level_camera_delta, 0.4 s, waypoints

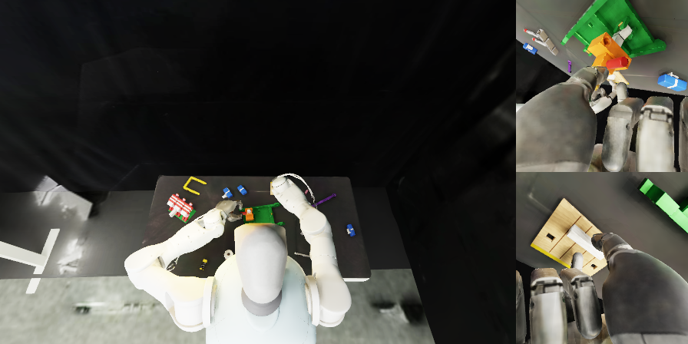R 146 1339 726, 18 98 -1, -6 0 -100, 24, tips -36 -80 201, -32 -109 201, -18 -76 102, 2 -77 94, 20 -85 82. L -72 1241 545, 49 87 9, -19 0 98, 21, tips -44 85 194, -43 113 194, -20 77 100, 0 79 94, 18 86 83. Camera 1366, 1 84 54, 100 -1 0

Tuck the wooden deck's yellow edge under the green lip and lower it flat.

R499512500499501499499 L500501500500500499502t500501500i500499500
